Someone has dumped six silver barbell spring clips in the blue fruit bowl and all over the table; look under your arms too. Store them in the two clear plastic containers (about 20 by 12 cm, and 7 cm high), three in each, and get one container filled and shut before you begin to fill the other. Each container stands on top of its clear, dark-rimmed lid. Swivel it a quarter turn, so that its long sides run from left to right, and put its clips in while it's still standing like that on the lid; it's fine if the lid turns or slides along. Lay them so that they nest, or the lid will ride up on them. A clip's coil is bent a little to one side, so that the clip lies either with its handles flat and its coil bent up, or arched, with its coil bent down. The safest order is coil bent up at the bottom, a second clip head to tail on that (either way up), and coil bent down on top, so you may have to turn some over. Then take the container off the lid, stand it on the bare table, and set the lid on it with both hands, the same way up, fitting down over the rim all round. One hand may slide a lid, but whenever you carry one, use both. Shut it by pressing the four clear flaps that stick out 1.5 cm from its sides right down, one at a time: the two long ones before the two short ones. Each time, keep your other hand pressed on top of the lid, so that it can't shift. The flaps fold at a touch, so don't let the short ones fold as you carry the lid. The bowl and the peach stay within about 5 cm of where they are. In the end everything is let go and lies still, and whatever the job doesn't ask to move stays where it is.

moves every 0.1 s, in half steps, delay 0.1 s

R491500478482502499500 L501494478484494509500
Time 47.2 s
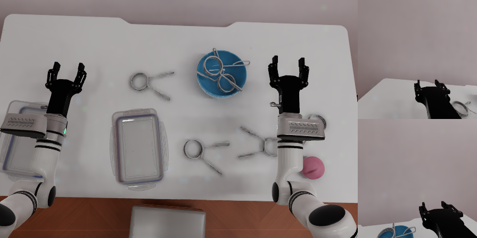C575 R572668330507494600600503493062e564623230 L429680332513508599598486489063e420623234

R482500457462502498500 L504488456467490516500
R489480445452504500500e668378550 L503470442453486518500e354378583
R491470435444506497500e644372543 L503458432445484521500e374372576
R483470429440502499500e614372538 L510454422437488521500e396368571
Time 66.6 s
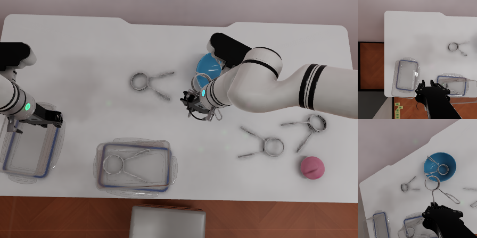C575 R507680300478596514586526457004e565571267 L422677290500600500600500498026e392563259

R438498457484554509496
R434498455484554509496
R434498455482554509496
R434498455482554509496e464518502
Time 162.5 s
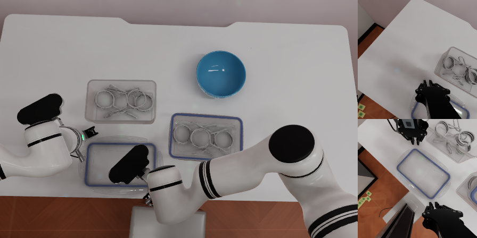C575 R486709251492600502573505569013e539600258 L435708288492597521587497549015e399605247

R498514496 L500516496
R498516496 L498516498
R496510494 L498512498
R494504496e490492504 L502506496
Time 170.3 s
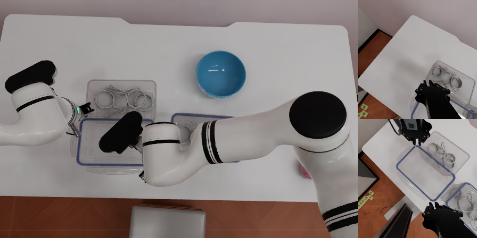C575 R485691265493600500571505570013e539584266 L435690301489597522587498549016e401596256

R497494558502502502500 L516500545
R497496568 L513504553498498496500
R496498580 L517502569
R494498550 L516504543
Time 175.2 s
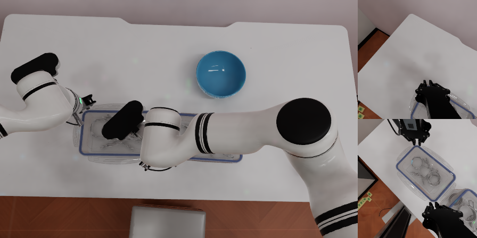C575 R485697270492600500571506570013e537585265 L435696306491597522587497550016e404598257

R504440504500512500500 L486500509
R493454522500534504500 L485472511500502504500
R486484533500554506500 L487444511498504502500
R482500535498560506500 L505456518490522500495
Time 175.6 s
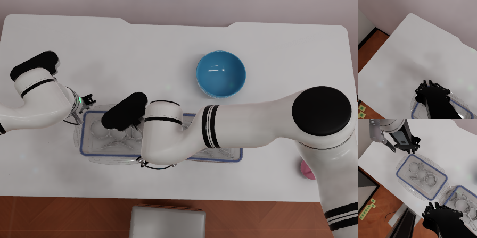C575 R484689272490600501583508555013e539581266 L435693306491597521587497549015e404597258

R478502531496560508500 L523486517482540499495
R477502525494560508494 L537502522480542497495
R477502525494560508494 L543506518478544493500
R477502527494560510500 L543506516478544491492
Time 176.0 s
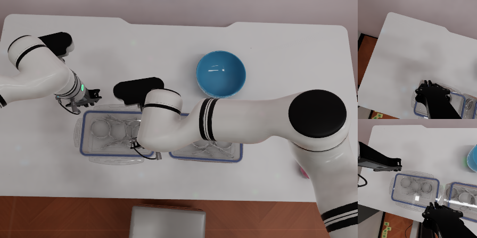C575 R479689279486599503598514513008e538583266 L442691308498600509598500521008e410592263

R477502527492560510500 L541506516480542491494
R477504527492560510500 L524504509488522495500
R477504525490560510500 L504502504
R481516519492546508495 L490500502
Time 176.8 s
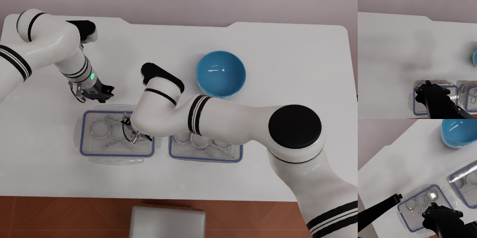C575 R472693288478597506583522450000e533589263 L449692310505600497600495498000e422591268

L494500502
L496500502
hold
hold
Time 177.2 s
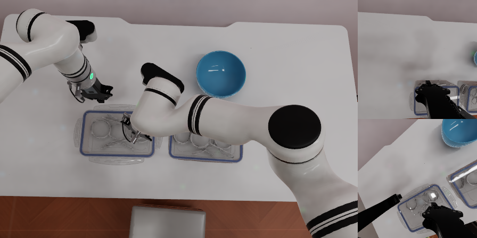C575 R472693288478597506583522449000e533589263 L448692311504600497600496498000e423591268

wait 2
R504506496
R506510492498502498500
R506512492
R506512492500504500500
R504510496
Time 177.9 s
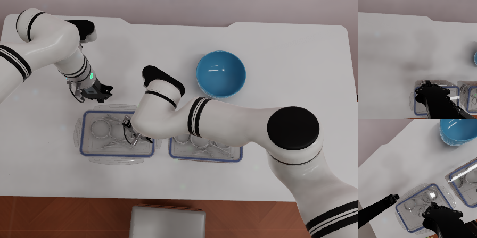C575 R473695287479598506583521448000e533590262 L448692311504600497600496498000e423591268

R502508500
R502504506
R502504502
R502504502
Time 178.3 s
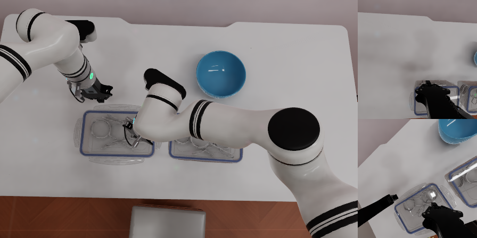C575 R473696286478597506582522447000e534590262 L448692311504600497600496498000e423591268

R502504502
R502502502
R504502500
R504502500
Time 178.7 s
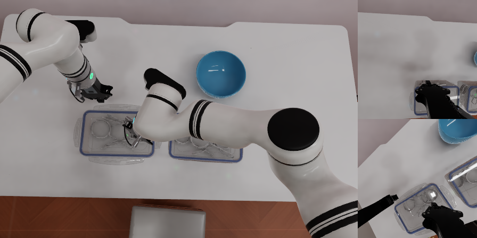C575 R473696286478597506582522447000e534590262 L448692311504600497600496498000e423591268

R504502500
R504502500
R504504502 L504518494
R504504502 L509538488498504500500
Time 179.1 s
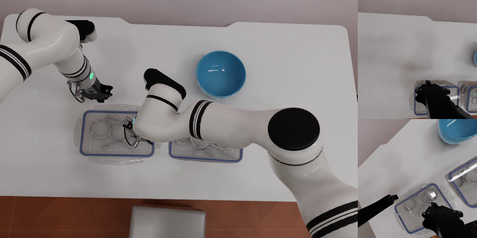C575 R473696286478597506582522447000e534590262 L448692311504600497600496498000e423591268

R504502500 L507540480
R504502500 L505530478
R504502500 L501518476
R504502500 L501512474
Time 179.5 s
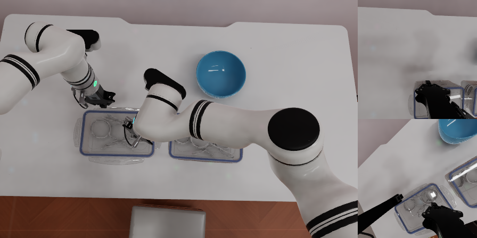C575 R472696286478597506582522447000e534590262 L449698308504600497600496496000e424594266

R504504500 L501506484
R504504500 L501504488
R504504502 L502494508
R504504502 L501486522
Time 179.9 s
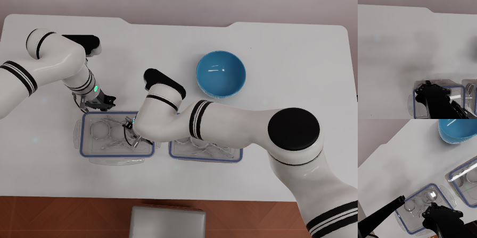C575 R472696286478597506582522447000e534590262 L449699306504600497600496496000e421595265

R504502500 L504464500502498498500
R504502500 L504446462504498496500
R504502500 L491466437504502494500
R504502500 L485490431506502492500
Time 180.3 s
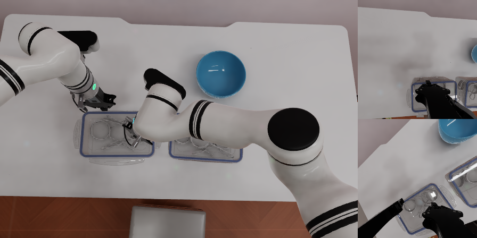C575 R472696286478597506582522447000e534590262 L451692304506600498600493497000e414593264

R504502500 L490504427506502492500
R504502500 L493502430506502492500
R504502500 L495502428506500490500
R504502500 L495502428504500490500
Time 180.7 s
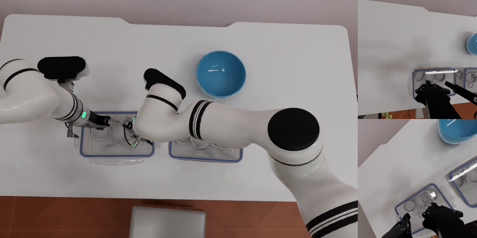C575 R472696286478597506582522447000e534590262 L449691290512599503599488496000e399594256

R504502500 L494502426504500492500
R504502500 L496502426506500490500e451516434
R504502500 L498502426504500490500e457516432
R504502500 L497516434504498492500
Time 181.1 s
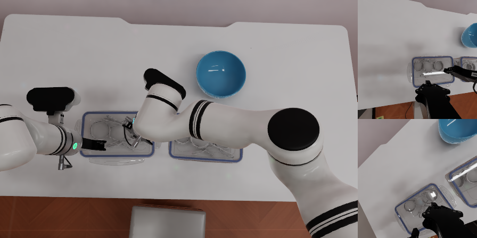C575 R472696286478597506582522447000e534590262 L448691276518598508598482495000e389596244

R504502500 L499530442504500492500
R504502500 L500536466
R504502500 L502536496
R504502500 L505524518
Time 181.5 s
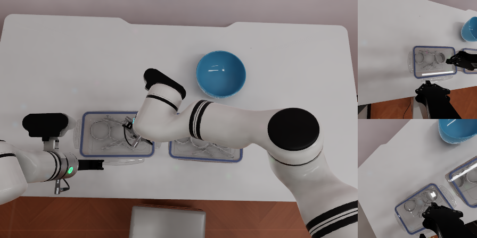C575 R472696286478597506582522447000e534590262 L448697268522597510598479495000e385599235

R504502500 L505514520
R504502500 L507504514
R504504500 L508500510
R506504500 L506492492
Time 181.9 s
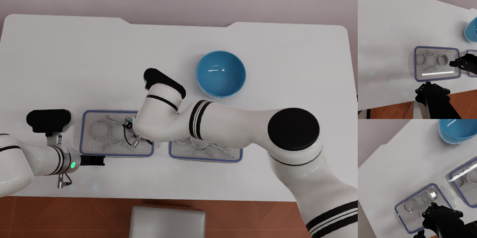C575 R472696287478597506582522447000e534590262 L447700270521597509598479495000e386600236

R506504498 L507486480
R504504498 L503462482
R506504498 L498442492
R506502498 L498458502
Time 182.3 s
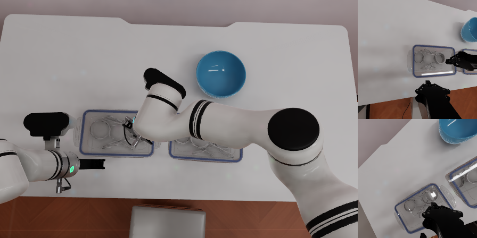C575 R472696287478597506582522447000e534590262 L448694268522597510598478495000e385599235

R506502498 L498488500
R506504498
R504504500
R504504500
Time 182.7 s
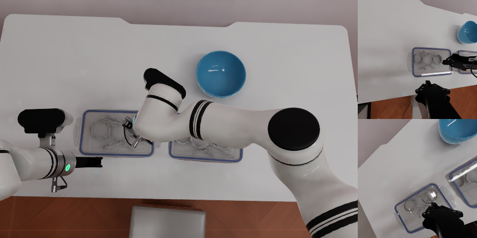C575 R472696287478597506582522447000e534590262 L448691268522597510598479495000e384597236

R504504498
R506502498
R506502500
R506502500
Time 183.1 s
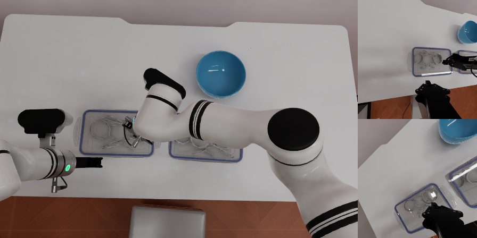C575 R472696287478597506582522447000e534590262 L448691268522597510598479495000e384597236

R504504500
R504504500 L481500521496500504500
R504504500 L462500544490500508500
R504502500 L447500567492500510500
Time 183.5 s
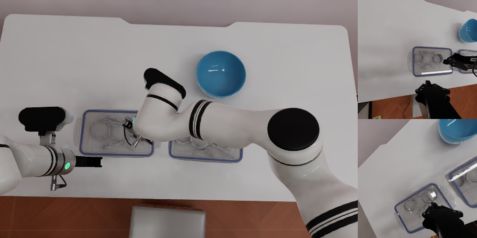C575 R472696287478597506582522447000e534590262 L446691269521598507598479495000e384596238

R504502500 L464498546494500508500
R504502500 L464498542494498508500
R504502500 L458500548490500508500
R506502500 L449500562490500508500
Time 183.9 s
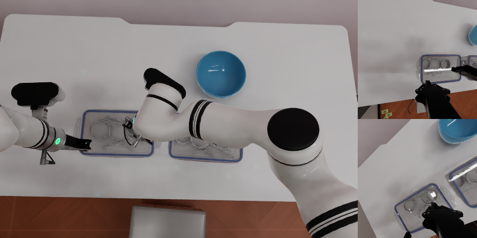C575 R472696287478597506582522447000e534590262 L438692279515599500599485495000e387591246

R506502500 L468498540494498506500
R504504500 L478516531496498504500
R504504500 L479536529494500504500
R504502500 L491538522
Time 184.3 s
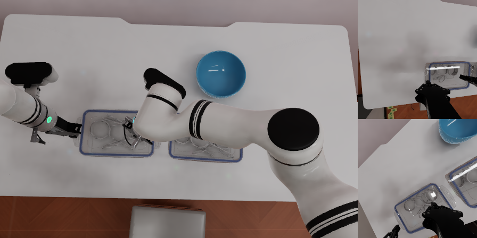C575 R472696287478597506582522447000e534590262 L431694287511599495599488496000e391591251

R504502500 L516530507
R506502500 L528520499
R506502500 L530512499
R506504500 L522504501
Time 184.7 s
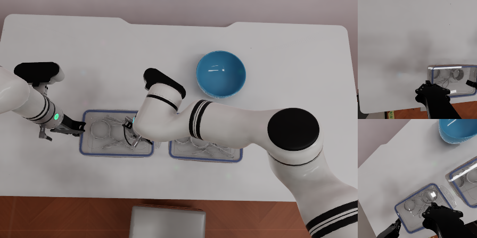C575 R472696287478597506582522447000e534590262 L432699289510599494599490497000e396594254

R504504500 L518500503
R504504500 L500492502
R504502498 L482486503
R504502498 L492462504500492496500
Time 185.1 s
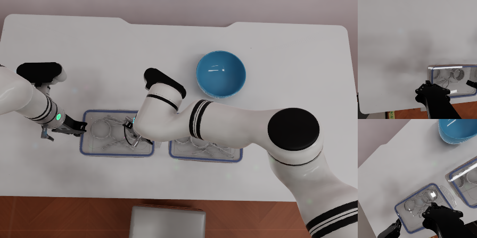C575 R472696287478597506582522447000e534590262 L432699289510599494599490496000e396594254

R504502500 L506442502498484498500
R504504500 L528458499498476496500
R504504500 L534484502498470496500
R504502500 L538498498494466494500
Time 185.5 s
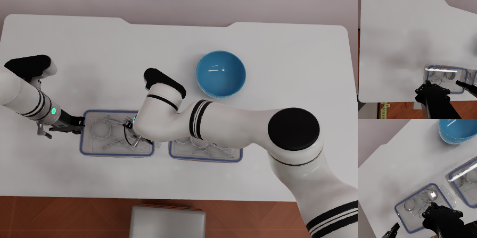C575 R472696287478597506582522447000e534590262 L435691289514599494598487512000e394591254

R504502498 L542500498494466494500
R504502500 L540500498494466494500
R504502500 L538500498494470494500
R504504500 L526500499496480496500
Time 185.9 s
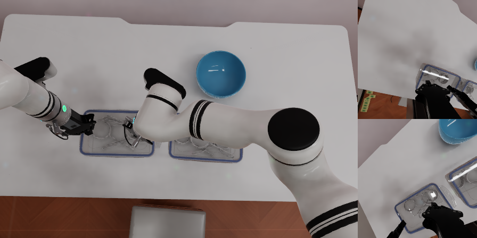C575 R472696287478597506582522447000e534590262 L443691288519598494592485537000e395593254

R504504500 L516510499498490498500
R504502498 L510516502500494498500
R504502498 L506516500500494498500
R504502500 L504516498498494500500
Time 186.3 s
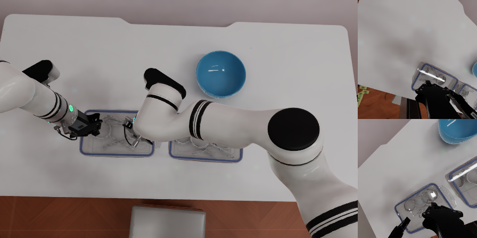C575 R472696287478597506582522447000e534590262 L446693288521597494588483544000e397595254

R504504500 L504516500498494500500
R504504500 L504510502
R504502500 L502508502
R504502500 L500512502
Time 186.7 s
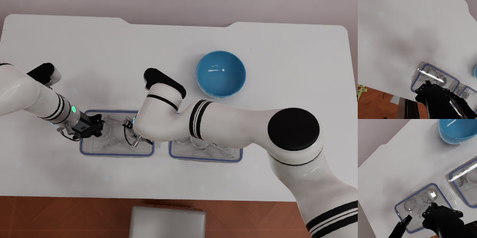C575 R472696287478597506582522447000e534590262 L447695288522597493587484547000e398596254

R504502500 L500510502
R504502500 L498504500
R504502500
R504502500
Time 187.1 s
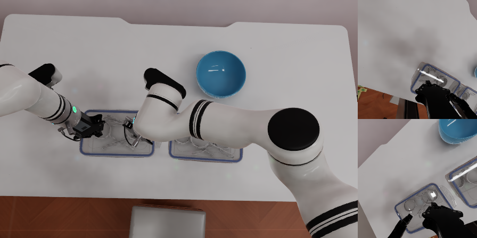C575 R472696287478597506582522447000e534590262 L447696288522597493587484547000e398597254

R504502500
R504502500
R504502500
R504502500
R512482499502492496500
R522462499502484494500
R546470510509464488500
R565488513511450485500
R574500508509448484500
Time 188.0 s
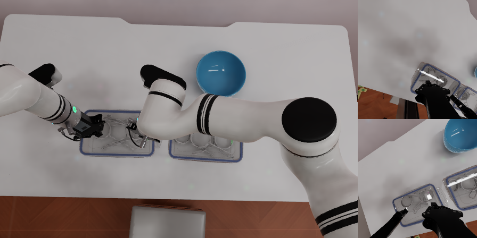C575 R478692286482598505592518466000e538586265 L447696288522597493587484547000e398597254

R572502509509450484500
R550522508507468488500
R524540507504486494500
R498538500
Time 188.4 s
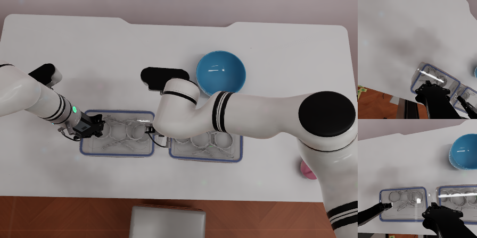C575 R490695287490599506599510495000e541585266 L447696288522597493587484547000e398597254

R482524497
R474514499
R470508501
R480502499
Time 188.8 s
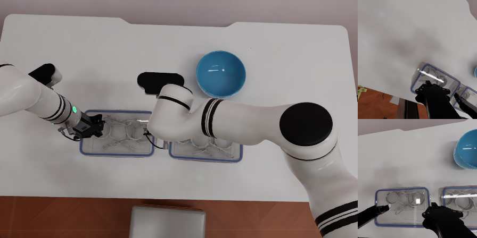C575 R488699287491599506599509496000e538589264 L447696288522597493587484547000e398597254

R486500497
R496494498
R506492496
R514490501
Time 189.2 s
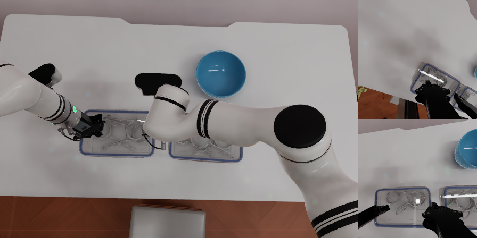C575 R487699286491599506600509496000e537589263 L447696288522597493587484547000e398597254

R522490505
R518494507
R508498506
R502498506
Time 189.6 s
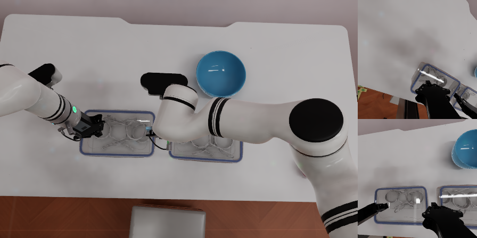C575 R490698286490599506599510496000e541588265 L447696288522597493587484547000e398597254

R502498504
R502498504
R502500504
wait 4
R500454502500500500514 L498474500502502500514
R500410502498500500510 L496444498502502500505
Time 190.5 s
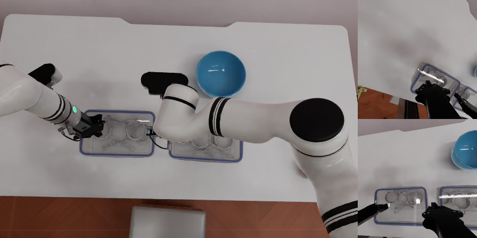C575 R490697286490599506599510496001e541586265 L447695287522597493587484547001e397595254

R508378506500498500536 L458426492508520508514
R522374505500500498528 L423424482513536515510
R564400499500500496530 L403426477513542519526
R600430493500500494515 L397428475513544521519
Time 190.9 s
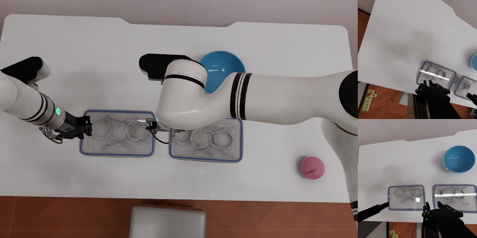C575 R493675285490599505599510497038e549573268 L439682284515599496594487530019e390586252

R631466486498502494508e613476487 L401426475511544521528
R635484487496502494500e617490476 L399426473509544522519
R643496483496502492500 L437456487505524514511
R639496483496502494500 L474486497502506506500
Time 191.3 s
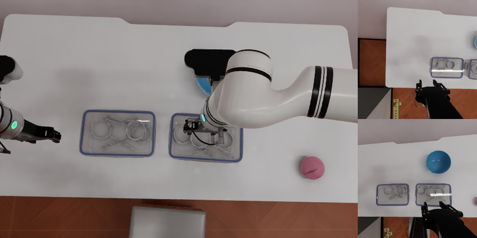C575 R517668282495600503600505498049e569566266 L421668279501600500600499500049e381574246

R641496483496502494500
R641496481496502494500
R639494479496502496500
R639494479496504496500
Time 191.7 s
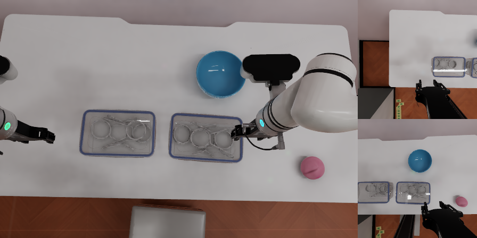C575 R544667279498600500600502500049e587562256 L420667279500600500600500498050e380572245

R585496488498506496500
R528498495
R496500498
hold
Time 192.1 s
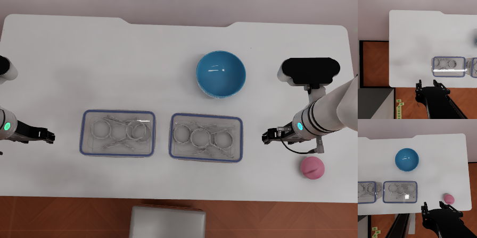C575 R559667276501600499600499498049e596559249 L419667279500600500600500498050e380572245

hold
hold
hold
hold
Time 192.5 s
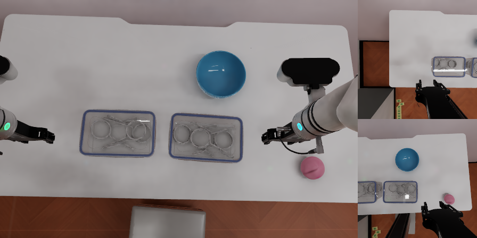C575 R558667276501600499600499498049e596559249 L419667279500600500600500498050e380572245

hold
hold
hold
hold
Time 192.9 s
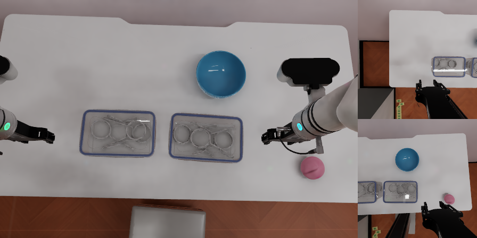C575 R558667276501600499600499498049e596559249 L419667279500600500600500498050e380572245

hold
hold
hold
hold
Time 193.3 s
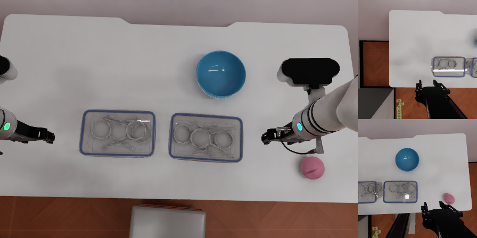C575 R558667276501600499600499498049e596559249 L419667279500600500600500498050e380572245

done
